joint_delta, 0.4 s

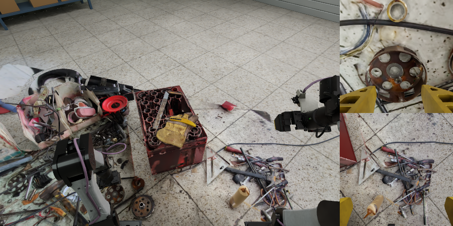R joints -13 78 98 -82 -7 -12, 282 -355 489, 48 1 -88, 1 -100 0, 94. L joints 20 110 34 -11 0 3, 224 391 86, 5 2 -100, 29 -96 0, 45. Camera -128 74 1007, 67 2 -74, 1 -100 -2

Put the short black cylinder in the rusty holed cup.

R500500500500500500501 L473580640402503252501
